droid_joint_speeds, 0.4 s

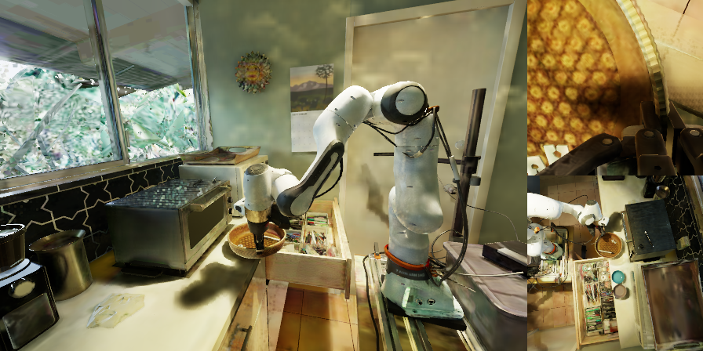R joints 0 1 18 -136 -26 139 11, 492 115 50, 12 -24 -96, -43 86 -27, 8. Camera 202 768 495, 36 -91 -21, -93 -36 -4

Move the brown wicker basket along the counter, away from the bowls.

[0.14, -0.07, 0.13, 0.00, 0.06, -0.06, -0.07, 1.00]
